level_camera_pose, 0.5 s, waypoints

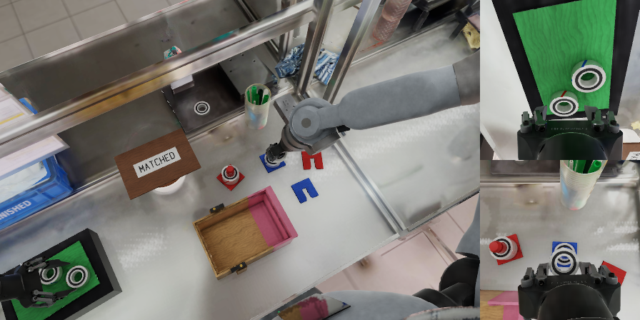R 108 882 410, -12 97 21, 87 0 50, 52. L -409 866 74, 45 87 22, -43 0 90, 64. Camera 988, 0 91 40, 100 0 0
R527721352488597521587500550052 L398716269545587522457500590064

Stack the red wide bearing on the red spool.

R526724357488597522588500548040 L400719269545587521458500591040
